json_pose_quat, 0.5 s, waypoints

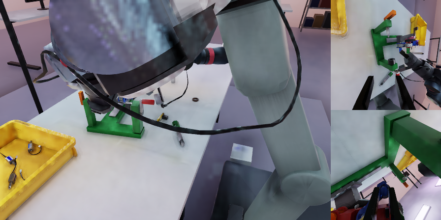R 340 18 106, 62 54 -57, -15 79 59, 16. L 285 215 208, 25 -56 -79, 1 -81 58, 43. Camera -87 676 538, 33 -77 -54, -92 -39 -1
{"right": {"position": [0.340, 0.018, 0.106], "rotation": [0.339, 0.038, 0.884, 0.319], "gripper": 0.016}, "left": {"position": [0.285, 0.215, 0.208], "rotation": [0.301, 0.945, 0.043, 0.118], "gripper": 0.043}}

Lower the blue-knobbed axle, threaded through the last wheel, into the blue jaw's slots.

{"right": {"position": [0.340, 0.019, 0.101], "rotation": [0.339, 0.039, 0.884, 0.319], "gripper": 0.000}, "left": {"gripper": 0.044}}
